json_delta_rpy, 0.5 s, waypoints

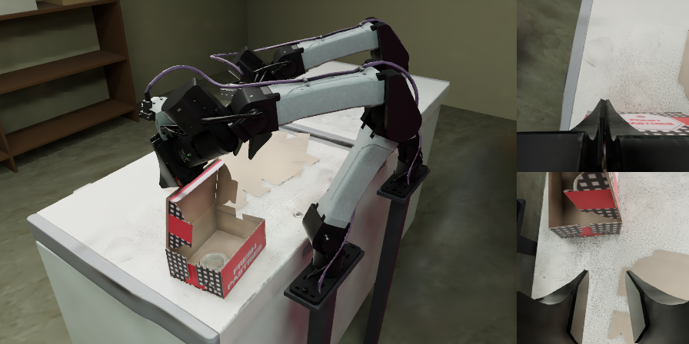R 276 169 181, -13 83 -55, 99 11 -7, 39. L 269 416 225, 85 14 -51, 17 -99 1, 0. Camera -284 844 651, 52 -68 -52, -80 -60 0

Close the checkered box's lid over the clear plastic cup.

{"right": {"grip": 0.46}, "left": {"position": {"x": -23.8, "y": -14.4, "z": -15.0}, "rotation": {"roll": -0.2, "pitch": 0.1, "yaw": -2.1}}}
